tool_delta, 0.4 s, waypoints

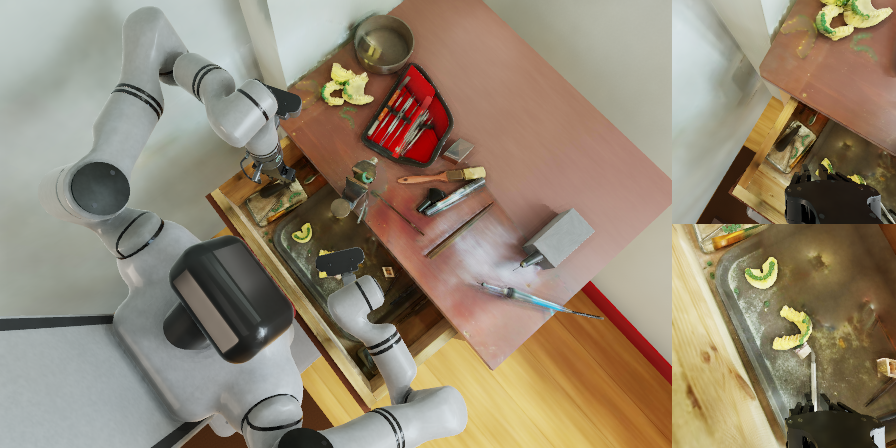R 37 980 16, 0 100 0, 97 0 24, 18. L -130 811 282, -3 100 4, 94 4 -33, 20. Camera 842, 0 98 21, 100 0 0

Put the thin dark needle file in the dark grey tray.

R528519403500501478501 L500500500500500500501
